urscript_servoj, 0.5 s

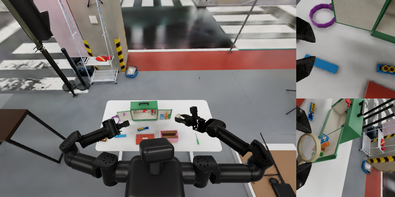R joints -69 -89 74 -130 -101 26 -11, 465 -208 267, 63 50 -60, 48 -85 -20, 61. L joints -63 74 -75 -135 38 79 -14, 402 329 115, 35 6 -93, -85 -39 -35, 31. Camera -114 14 1263, 62 3 -79, 2 -100 -2
servoj([-1.1997, -1.5461, 1.2958, -2.2634, -1.7631, 0.4577, -0.1914]) # right
rq_move(91) # right
servoj([-1.1028, 1.2837, -1.3003, -2.3576, 0.6592, 1.3824, -0.2469]) # left
rq_move(173) # left

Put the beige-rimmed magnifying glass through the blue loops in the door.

servoj([-1.1196, -1.4366, 1.3376, -2.3887, -1.9405, 0.0219, -0.4986]) # right
rq_move(202) # right
servoj([-1.3588, 1.3400, -1.7188, -2.3721, 0.1284, 1.3028, -0.7342]) # left
rq_move(171) # left
